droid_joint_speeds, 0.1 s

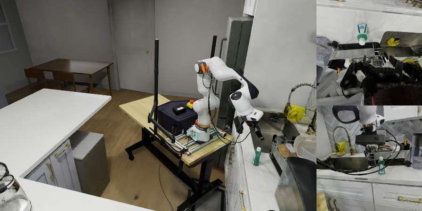R joints -7 -19 -11 -137 40 128 -82, 513 -55 421, 40 44 -80, -68 73 6, 84. Camera 998 -1245 1178, -72 53 -44, 60 80 0

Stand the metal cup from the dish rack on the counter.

[-0.07, 0.27, 0.79, 0.42, -0.77, 0.08, 1.83, 0.01]
